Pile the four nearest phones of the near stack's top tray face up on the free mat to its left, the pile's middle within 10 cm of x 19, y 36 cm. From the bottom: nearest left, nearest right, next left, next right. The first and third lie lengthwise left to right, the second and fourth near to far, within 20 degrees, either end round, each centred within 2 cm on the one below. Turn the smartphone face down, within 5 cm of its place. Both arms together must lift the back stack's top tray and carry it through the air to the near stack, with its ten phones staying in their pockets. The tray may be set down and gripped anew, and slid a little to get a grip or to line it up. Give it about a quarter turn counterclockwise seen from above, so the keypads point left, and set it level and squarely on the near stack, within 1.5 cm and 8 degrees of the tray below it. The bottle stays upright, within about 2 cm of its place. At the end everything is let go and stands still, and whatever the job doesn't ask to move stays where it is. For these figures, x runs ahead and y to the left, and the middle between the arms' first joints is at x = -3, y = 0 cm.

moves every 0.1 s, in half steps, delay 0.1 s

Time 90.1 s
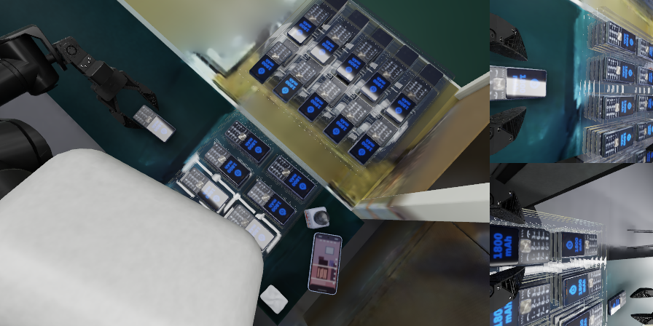C580 R473712210441562551565501576059e524612114 L435713317555571456438500422064e362625282

R507504505
R509504508
R509504508
R509502508
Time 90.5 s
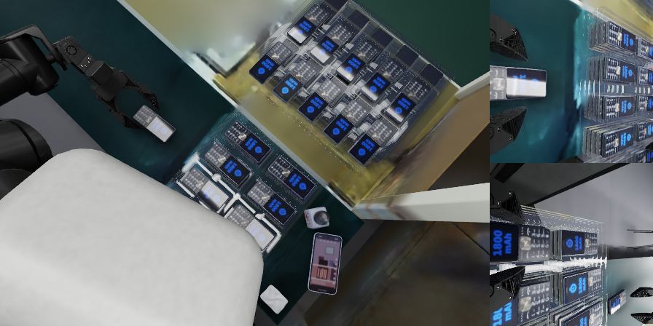C580 R473712210441563551565501576059e524613114 L435713317555571456438500422064e362625282

R508500509
R503496503
R499492498
R497496497
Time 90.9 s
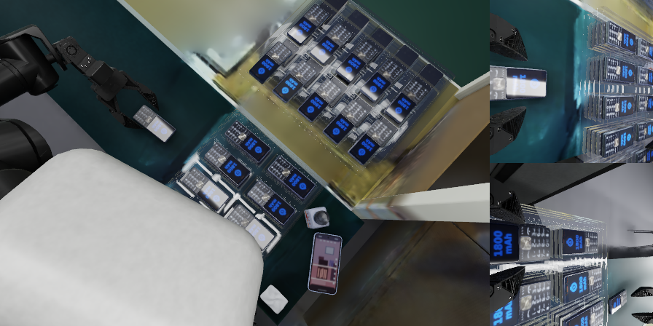C580 R474712211441563551565501576059e524613115 L435713317555571456438500422064e362625282

R498504494
R499506496
R500506500
R503506503
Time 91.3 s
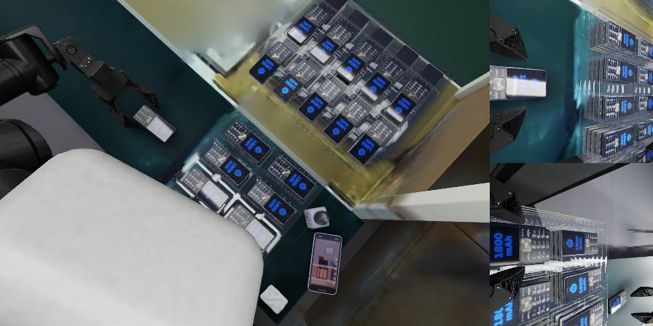C580 R473712210441563551565501576059e524613114 L435713317555571456438500422064e362625282

R503504503
hold
hold
hold
